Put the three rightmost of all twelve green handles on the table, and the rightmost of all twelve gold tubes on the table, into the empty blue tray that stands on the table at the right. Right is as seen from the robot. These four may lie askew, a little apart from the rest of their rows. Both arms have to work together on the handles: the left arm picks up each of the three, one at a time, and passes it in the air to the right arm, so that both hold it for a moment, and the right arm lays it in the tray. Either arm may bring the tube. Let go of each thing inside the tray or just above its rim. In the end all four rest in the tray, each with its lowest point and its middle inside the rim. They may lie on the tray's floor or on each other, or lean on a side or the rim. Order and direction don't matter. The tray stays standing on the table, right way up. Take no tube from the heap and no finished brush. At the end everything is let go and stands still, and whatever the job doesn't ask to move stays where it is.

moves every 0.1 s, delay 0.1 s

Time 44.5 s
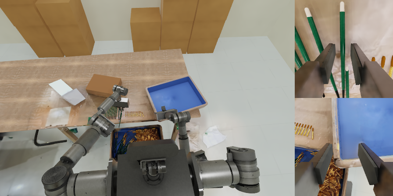C555 R516776409483579559597505522032e554770311 L432812438500600500599500487003e412716363

Re517504514 Le495506499
Re523505519 Le495506499
R504500503 L501489500500499499500e485513498
L502477500500499498498e478516497
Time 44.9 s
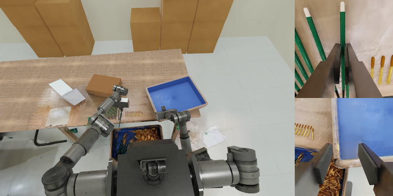C555 R516775409483578560597504522032e558771315 L432809438501600500599499487003e410718363

R498501498e520502517 L519471500501494492498e480516497
Re525502521 L534467498501489488498
R504500503 L548475497501489486498
L557485496501489486498
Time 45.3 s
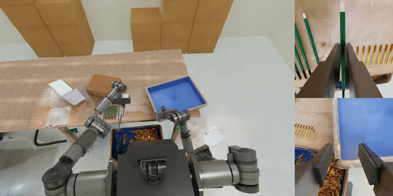C555 R516775409483578560597505522032e562771318 L443797438514599502599486501003e406723361

R488503501e511497516 L561489494501489485498
R478504505e507494521 L562488494501489485498
R464506512497499499500 L556490494500490487498e506510495
R449508514493498500500 L553490493500491488498e504508496
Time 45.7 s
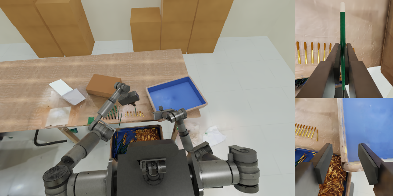C555 R508778412483580558597505522032e561768324 L469792437535593508592464518003e410729358

R443510516492497501500e478472534 L534494495500495493498
R446513518493498500500e484470536 L523497495499498496498
R464521521495499499500 L513498496
R478526520496499500500 L505500497e492496504
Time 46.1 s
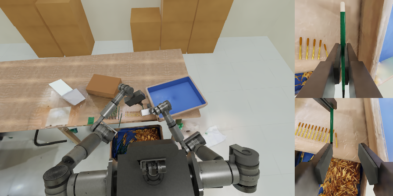C555 R485783419479584550596508526032e553759333 L479789436541591511588458523003e411730357

R490525515496500500500e507490519 L503501497e489494505
R498516511e513494519 L498502498
R505508509
R507503504 L502501498
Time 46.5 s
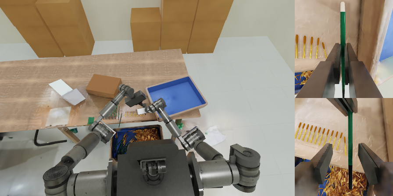C555 R481791422479586546596509527032e552756338 L479790436541591510588458524003e409729358

R505501502 L502501499
R504501502
R504501502
R505501502
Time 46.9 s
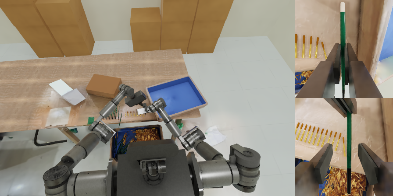C555 R481791423479586546596509526032e553755338 L479790435541591510588458523003e409729358

R503501501
hold
hold
hold
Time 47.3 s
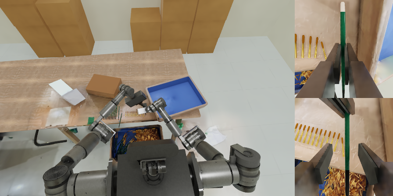C555 R482791423479586547596509526032e553755339 L479790435541591510588458523003e409729358

R501500500500500500469
R502500500500500499469
R501500500500500499488
Re509498509
